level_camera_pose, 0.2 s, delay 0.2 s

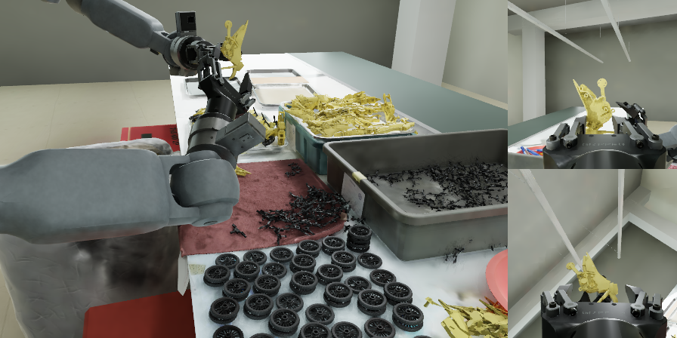R -38 123 786, 11 -45 89, 63 72 28, 75. L -44 114 807, 47 -12 -88, -88 1 -47, 37. Camera 421, 0 39 92, 100 0 0
R491531447511455589563572528075 L489528452547488412412501453037

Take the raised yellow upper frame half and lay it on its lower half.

R491530448511455589563572529072 L489528452547489412412501453027
